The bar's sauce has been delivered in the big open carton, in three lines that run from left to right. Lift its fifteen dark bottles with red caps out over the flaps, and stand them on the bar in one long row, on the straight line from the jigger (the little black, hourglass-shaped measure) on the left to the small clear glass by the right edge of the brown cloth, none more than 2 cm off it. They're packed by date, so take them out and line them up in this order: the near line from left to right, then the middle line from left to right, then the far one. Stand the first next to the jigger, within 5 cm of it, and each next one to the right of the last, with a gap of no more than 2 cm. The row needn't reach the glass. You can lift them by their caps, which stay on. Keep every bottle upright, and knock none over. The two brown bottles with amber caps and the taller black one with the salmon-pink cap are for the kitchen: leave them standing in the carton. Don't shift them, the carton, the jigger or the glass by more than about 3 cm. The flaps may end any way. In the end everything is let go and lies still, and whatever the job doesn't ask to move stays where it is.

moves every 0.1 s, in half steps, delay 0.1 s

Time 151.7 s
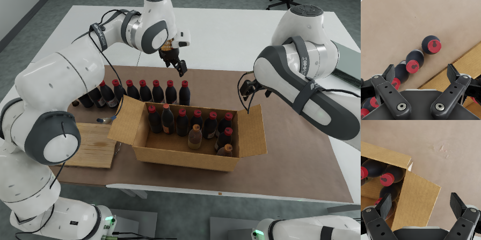C559 R572643357500600506598499519088e598578236 L491649405512598512570500429087e414592298

R461510461507478508500 L428502479490478503500
R459510459507476508500 L424502476490476505500
R457512457509474507500 L418504474490472505500
R450514452509470507500 L408502473488468505500
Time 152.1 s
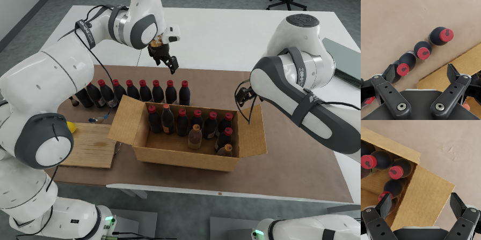C559 R566645352498600507595500531088e599578231 L480646405510599511577500437087e411590294

R461512459506476506500 L426506476490474503500
R458514455506476506500 L422506476490474503500
R454518453509474507500 L420508474488472503500
R448524450509470507500 L410506473488468505500
